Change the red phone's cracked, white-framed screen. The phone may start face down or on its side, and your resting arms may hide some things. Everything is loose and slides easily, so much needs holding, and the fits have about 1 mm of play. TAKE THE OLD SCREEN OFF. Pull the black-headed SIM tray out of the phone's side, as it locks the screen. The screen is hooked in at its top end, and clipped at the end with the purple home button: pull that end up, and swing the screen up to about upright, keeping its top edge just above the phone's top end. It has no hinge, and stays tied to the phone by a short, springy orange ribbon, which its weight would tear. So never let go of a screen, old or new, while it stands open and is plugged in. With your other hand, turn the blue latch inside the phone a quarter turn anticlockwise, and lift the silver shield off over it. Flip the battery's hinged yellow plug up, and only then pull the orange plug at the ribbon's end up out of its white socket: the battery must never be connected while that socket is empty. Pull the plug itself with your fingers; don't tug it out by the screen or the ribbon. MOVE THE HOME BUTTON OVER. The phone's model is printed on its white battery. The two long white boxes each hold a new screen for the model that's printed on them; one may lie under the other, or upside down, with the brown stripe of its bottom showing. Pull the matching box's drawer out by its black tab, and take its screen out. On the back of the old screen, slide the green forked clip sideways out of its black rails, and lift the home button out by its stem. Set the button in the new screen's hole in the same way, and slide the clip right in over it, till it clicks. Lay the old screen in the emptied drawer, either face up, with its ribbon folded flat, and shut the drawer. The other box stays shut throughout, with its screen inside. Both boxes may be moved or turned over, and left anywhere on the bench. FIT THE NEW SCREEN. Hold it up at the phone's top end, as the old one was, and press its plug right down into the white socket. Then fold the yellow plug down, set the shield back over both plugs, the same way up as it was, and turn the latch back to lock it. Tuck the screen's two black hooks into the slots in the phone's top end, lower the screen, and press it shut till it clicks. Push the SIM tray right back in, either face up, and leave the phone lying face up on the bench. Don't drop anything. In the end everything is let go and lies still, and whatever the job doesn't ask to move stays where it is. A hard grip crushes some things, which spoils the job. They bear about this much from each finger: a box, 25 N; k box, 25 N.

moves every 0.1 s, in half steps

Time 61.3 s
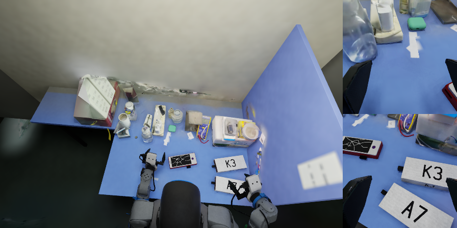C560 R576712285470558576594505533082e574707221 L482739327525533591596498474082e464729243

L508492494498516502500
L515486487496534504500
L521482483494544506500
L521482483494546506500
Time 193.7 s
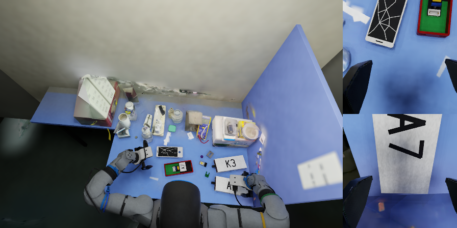C560 R594745279498600501520499598081e587667246 L475731313556581518527503404081e431675267

R519506479496502494500 L500496494500498492500
R515504483496504496500 L498494494500498492500
R511504485 L496494492500496492500
R509504486 L492492490500496490500
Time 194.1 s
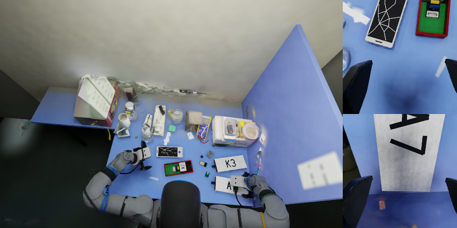C560 R595745278499600502520499598081e587667246 L474730312559578519527503404081e430674266

R509504486 L494494490500496490500
R509504486 L494494492500496490500
R508502490 L496494494500496492500
R506500494 L496494494500496492500
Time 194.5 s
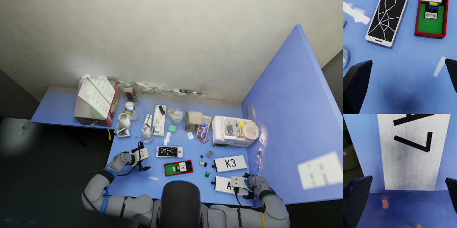C560 R595746277500600500521500598081e587667246 L472729311562576520529502404081e430673264

R504500498 L496494494500496492500
L494494494500496492500
L494494494500496492500
L494494494500496492500
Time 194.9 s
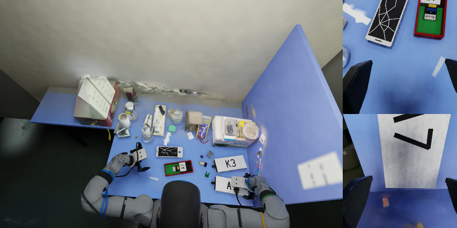C560 R596746277501600500522500598081e587667246 L471729311564574521530502405081e430673262

L496494494500496492500
L496494494500496492500
L494494492498496492500
L494494494498496492500
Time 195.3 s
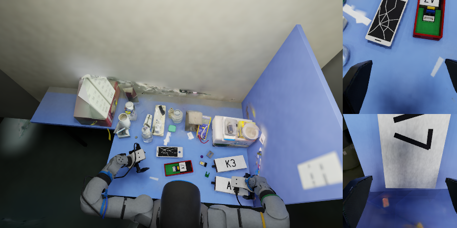C560 R596746277501600500521500598081e587667246 L470728310566572522531501405081e430672261

L496496496498496494500
L498496496
L498498498
L500498498
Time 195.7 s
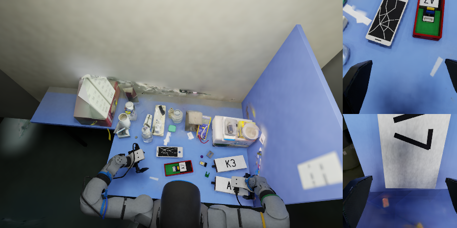C560 R596746277501600500521500598081e587667246 L470728310567571522531500405081e430672261

hold
hold
L502496500
hold
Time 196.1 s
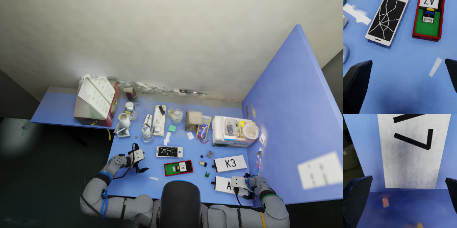C560 R596746277501600500521500598081e587667246 L470728310567571523532500405081e430672260

hold
hold
hold
R498506504500496500500
R498510508
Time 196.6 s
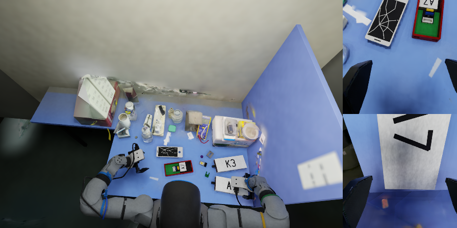C560 R596747277500600500520500598081e587667246 L470728309567571523532500405081e430672260

R500516508
R504518504
R504520502
R504518500
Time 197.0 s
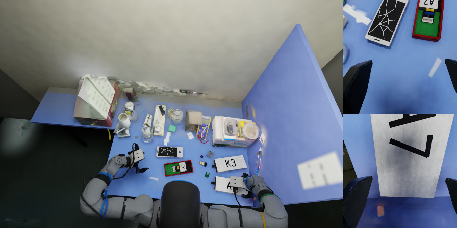C560 R595750278500600500519500598081e588671247 L470728309567571523532499405081e430672260

R504516498
R504516498
R502514498
R502512498
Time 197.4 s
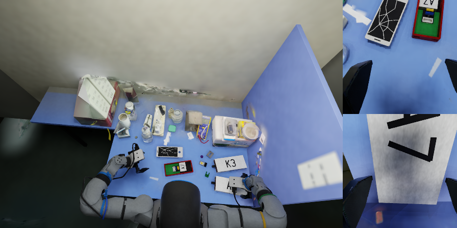C560 R595753278500600500519500598081e589673247 L470728309567571523532499405081e430672260

R504510498
R502510498
R502510498
R502510498
